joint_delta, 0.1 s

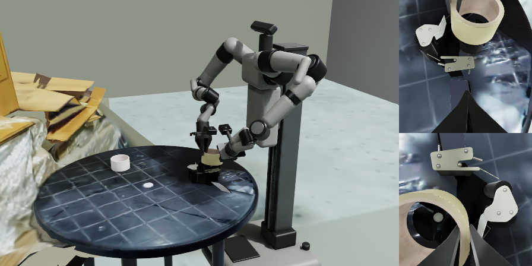R joints -33 26 -70 -129 -4 75 -36, 309 93 110, 9 39 -92, 100 0 10, 10. L joints -32 99 -61 -116 27 -24 -49, 283 249 142, 3 -71 -70, -100 -3 0, 0. Camera 919 1697 827, -32 -88 -34, -94 34 0

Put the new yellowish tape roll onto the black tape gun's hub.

R506498493512492490508490
